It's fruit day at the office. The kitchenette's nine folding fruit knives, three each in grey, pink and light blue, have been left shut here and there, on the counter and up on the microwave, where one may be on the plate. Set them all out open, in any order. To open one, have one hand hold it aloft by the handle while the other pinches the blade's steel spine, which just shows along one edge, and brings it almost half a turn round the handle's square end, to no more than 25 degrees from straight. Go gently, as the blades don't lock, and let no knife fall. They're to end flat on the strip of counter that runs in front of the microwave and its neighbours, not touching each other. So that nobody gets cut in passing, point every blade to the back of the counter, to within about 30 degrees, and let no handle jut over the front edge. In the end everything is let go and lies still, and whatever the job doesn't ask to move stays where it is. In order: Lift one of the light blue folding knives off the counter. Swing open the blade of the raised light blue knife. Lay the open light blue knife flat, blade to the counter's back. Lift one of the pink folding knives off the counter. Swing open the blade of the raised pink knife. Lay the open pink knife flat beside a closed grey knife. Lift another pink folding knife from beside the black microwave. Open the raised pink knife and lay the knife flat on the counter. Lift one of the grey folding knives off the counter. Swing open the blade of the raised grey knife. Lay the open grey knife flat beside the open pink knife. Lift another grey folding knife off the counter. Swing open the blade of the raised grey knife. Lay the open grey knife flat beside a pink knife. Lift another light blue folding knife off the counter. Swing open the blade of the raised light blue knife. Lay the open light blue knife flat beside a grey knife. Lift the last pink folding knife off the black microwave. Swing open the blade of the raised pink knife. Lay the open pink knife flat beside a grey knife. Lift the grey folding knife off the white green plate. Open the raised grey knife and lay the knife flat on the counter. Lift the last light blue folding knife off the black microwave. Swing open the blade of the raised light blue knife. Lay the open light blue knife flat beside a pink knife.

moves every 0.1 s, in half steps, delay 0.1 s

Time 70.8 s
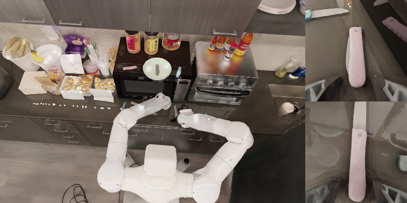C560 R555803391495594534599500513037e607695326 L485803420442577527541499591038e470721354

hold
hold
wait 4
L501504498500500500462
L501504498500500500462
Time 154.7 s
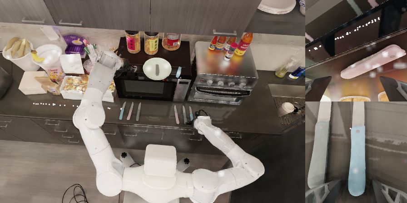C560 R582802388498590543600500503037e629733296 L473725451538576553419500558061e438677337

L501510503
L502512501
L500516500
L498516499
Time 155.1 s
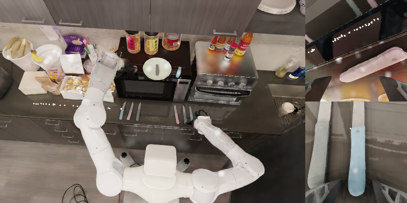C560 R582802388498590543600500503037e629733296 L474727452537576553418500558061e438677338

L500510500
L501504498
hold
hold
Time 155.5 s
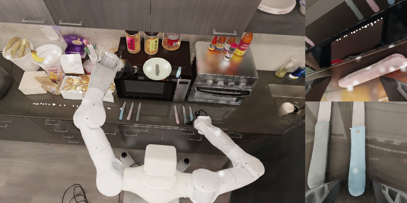C560 R582802388498590543600500503037e629733296 L473728452537576553418500558061e438677338

L500500500500502500477
L500500500500502500477
L499500502500500500478
L499500502500500500489
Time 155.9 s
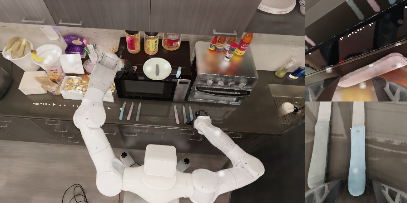C560 R582802388498590543600500503037e629733296 L474728452538576552419500559036e438677338

L499500502500500500494
hold
hold
hold
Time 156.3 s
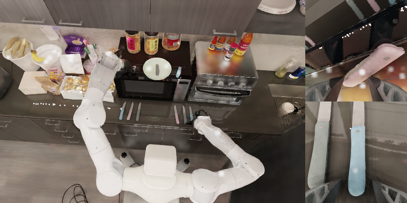C560 R582802388498590543600500503037e629733296 L473728452538576552419500559028e438677338

L500502500499500502493
L500502500499500502493
L500502500500500500495
L498502499500500500495
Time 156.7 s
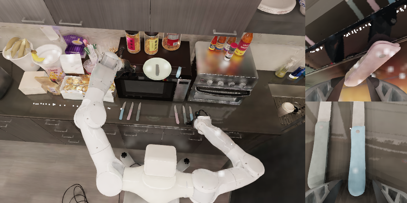C560 R582802388498590543600500503037e629733296 L474728452538576552419500559026e438677338

hold
L498502499500484500506
L498502499500470500500
L507502493498470499500
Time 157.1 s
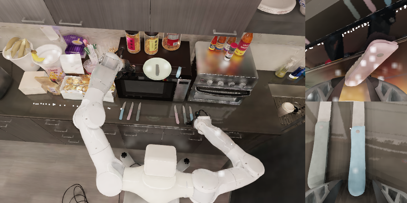C560 R582802388498590543600500503037e629733296 L472728453534576555416499554025e438677337

L506502494498470499500
L504502493498484499514
L506502494498498499514e508490496
L501502498500500500508e508492498
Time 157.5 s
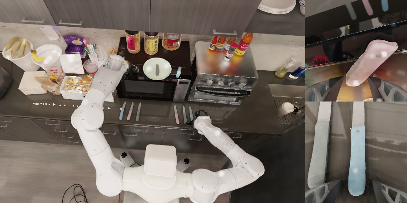C560 R582802388498590543600500503037e629733296 L473728452524576560407500537033e437674335

hold
hold
hold
L506494506493508503500
L510488514489516505500
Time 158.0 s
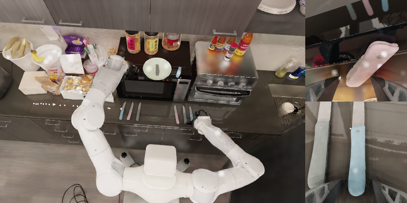C560 R582802388498590543600500503037e629733296 L474728452524577559408500538038e439674336

L509480523492518504500
L505478525492516504500
L499484516495508504500
L496490509
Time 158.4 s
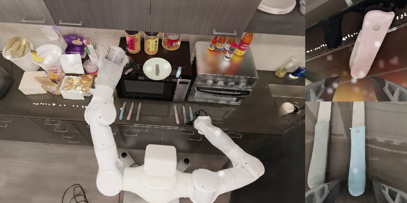C560 R582802388498590543600500503037e629733296 L476726455529582549413501550038e449680343

L495496504
hold
hold
hold
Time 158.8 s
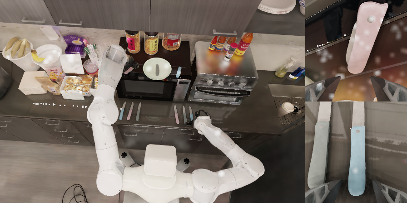C560 R582802388498590543600500503037e629733296 L476725456529582550413500550038e450681344

L498502496503510499500
L497504493503520499500
L492506490501522498500
L490504493501522498500
L489506498501512498500
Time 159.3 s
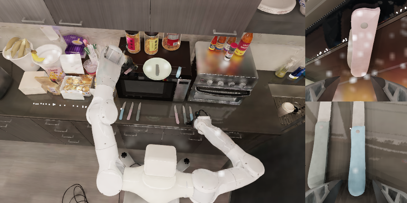C560 R582802388498590543600500503037e629733296 L476726454536581546422500562038e449682345

L493510503
L500512500
L501512498
L500506500
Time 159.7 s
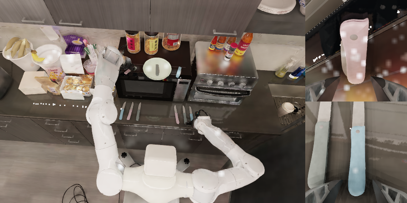C560 R582802388498590543600500503037e629733296 L475728454538581545423500564038e448683345

hold
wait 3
R500474500 L503502499
R500446500 L506502502
R491430506501498513500 L504502501
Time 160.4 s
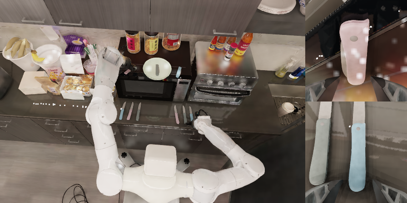C560 R582802387499591541600500504037e629732296 L475728454538581546423500564038e448683345

R482432505500494524500
R474434507502494526500 L503502499499500502462
R467432509502494523500 L503502499499500502462
R476452508503496514500 L501502498500500500477
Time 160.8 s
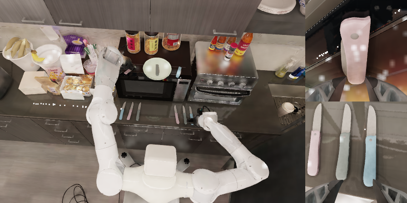C560 R577788386483591539599515508037e630728294 L476728455538581546423500564021e449684345

R475452512502498511475 L498502499500500500481
R460444509501496517475 L498502499500500500481
R469448513504496512486 L500502500500500500481
R469452510502498511500e498482513
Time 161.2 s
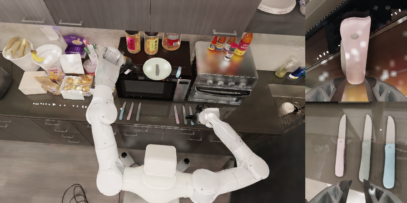C560 R571780387474589538596524511014e630727295 L476728455538580546423500564020e448683345

R457444510500496514500e496480521
R468452512502496511500
R463452512502498511500 L498472484
R449440512500496514500 L497442469e499454473
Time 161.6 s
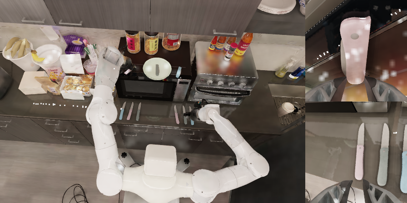C560 R564771388465586536594532514012e630724298 L476728455538580546423500564020e448683345

R444434515502496516500 L501436462501490491490e476436453
R448438516502496516500 L506460458498480484490
R465456513502498511500 L510484463496484485490
R465456513502498511500 L521498458497484483490
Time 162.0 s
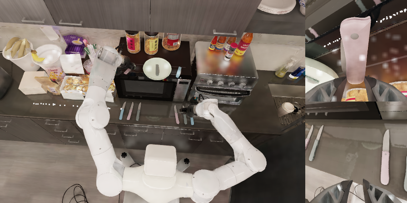C560 R552760389454582533589543517012e627722305 L476717447539578549418506557020e442672335

R453450512500498514500 L529506450497480479490
R461456512501498513500e491478521 L526506455499486483490
R462460513502498511500e492478519 L530518455498486484490e476476457
R458458513499498512500 L535526449498482482490e476476453
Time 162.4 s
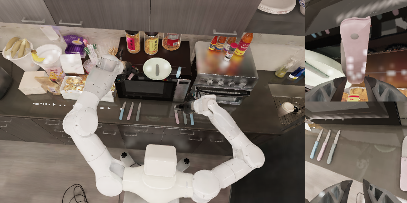C560 R544753391447579532585550518012e625720309 L481718439543572554413517546020e433667326

R457460510499496512500 L530530452497486486490
R461462512501498513500 L528536454497486486490
R455460513502496516500 L534536453498482484490
R453460512502496516500 L534538453497486486490
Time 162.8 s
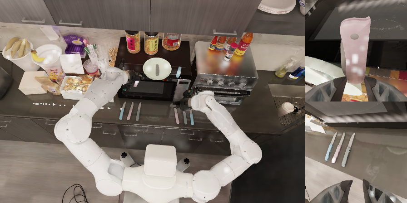C560 R535746392440574529580557520012e622719314 L487724430544567560410528534020e429663318

R455466513499496516500 L533540455497486486490
R451468513499496519500 L533544455497484483490
R455470513501496517500e486494517 L535542456497486486490
R458484513499496519500e487500515 L535542458498484484490
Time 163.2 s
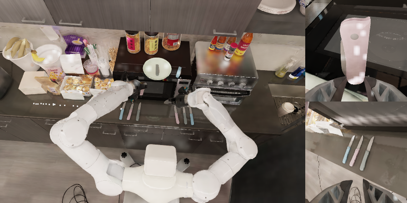C560 R525741394430567526572566523012e619720318 L494732422544563564411539523020e426664315

R461494515499496519500 L537540460499482483490e484516506
R466502511498496518500 L531542461497486486490e485518512
R472504510498498511500 L528532468498488484490
R477508509 L521524476498486484490
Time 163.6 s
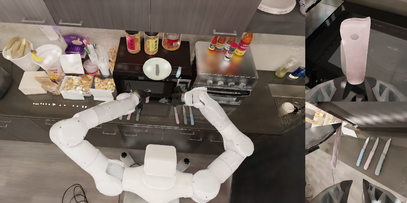C560 R517741396422559522563574524012e616722321 L500740415542558570414549511020e423666317

R480508508 L517522478498488489490
R484508506 L516516484498492492490
R487504506 L513514487500494493490
R492500504 L507506493
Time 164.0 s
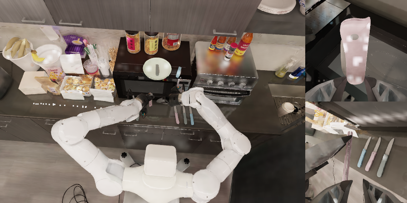C560 R513743397422558522562574524012e614723323 L503745411541555573417556504020e423668319

R493500507e499488502 L507504493499494494490
R490502508e498488503 L508502496499490490490
R490502508 L508508491499490490490
R488500507 L507506493501488488490
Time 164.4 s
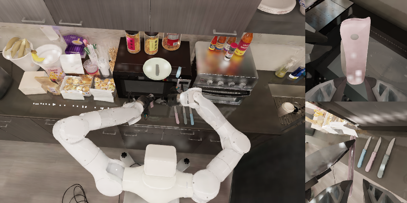C560 R511745398422558522562574524012e613722324 L504746410539553575421561498020e423669321

R488500507 L507506493499490490490
R494498506 L506502494499496494490
R498496503 L503498499
R501494503 L502496501
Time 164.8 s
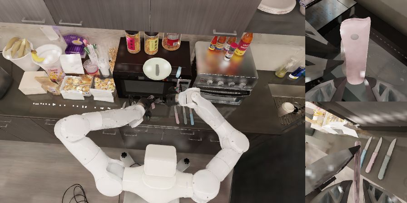C560 R510745398422558522562574524012e612722325 L505748409538552577424565494020e423671322

R501494503 L502496501
R501494503 L502496501
R501494503 L501496503
R501494503 L499496502
R499494502
R499496502
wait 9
R500500500502500501487
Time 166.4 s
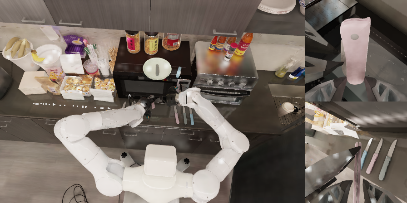C560 R510745398422558522562575524012e612722325 L505747409538552577424565494020e423671322

R500500500500500500487
hold
hold
hold
